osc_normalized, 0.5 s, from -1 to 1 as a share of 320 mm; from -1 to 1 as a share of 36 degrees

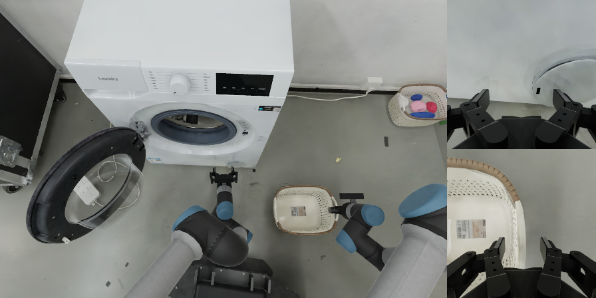R 498 -439 171, 18 1 -98, 5 -100 0, 49. L 694 117 96, 85 7 -53, 8 -100 1, 85. Camera 347 101 1374, 34 2 -94, 5 -100 0

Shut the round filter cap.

[0.000, 0.000, 0.000, 0.000, 0.000, 0.000, -0.14, 0.028, 0.003, -0.015, 0.000, 0.000, 0.000, -1.00]
